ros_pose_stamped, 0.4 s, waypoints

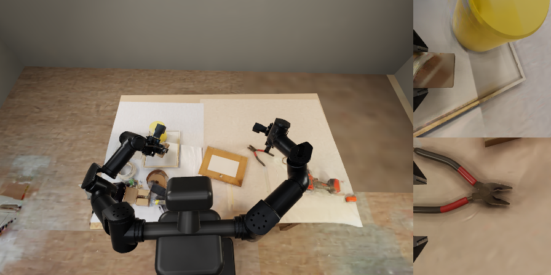R 510 -458 61, -1 0 -100, 85 -52 -1, 60. L 515 180 71, 38 -17 -91, -42 -91 0, 43. Camera -138 -41 1308, 51 -3 -86, -4 -100 2
right_pose: {position: {x: 0.5103, y: -0.4584, z: 0.0605}, orientation: {x: -0.872, y: -0.489, z: 0.002, w: 0.003}}
right_gripper: {position: 0.0596}
left_pose: {position: {x: 0.5149, y: 0.1802, z: 0.0713}, orientation: {x: 0.954, y: -0.210, z: 0.207, w: 0.046}}
left_gripper: {position: 0.0425}

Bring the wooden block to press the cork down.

right_pose: {position: {x: 0.5105, y: -0.4585, z: 0.0605}, orientation: {x: -0.872, y: -0.489, z: 0.001, w: 0.003}}
right_gripper: {position: 0.0603}
left_pose: {position: {x: 0.5170, y: 0.1807, z: 0.0865}, orientation: {x: 0.954, y: -0.210, z: 0.210, w: 0.045}}
left_gripper: {position: 0.0000}
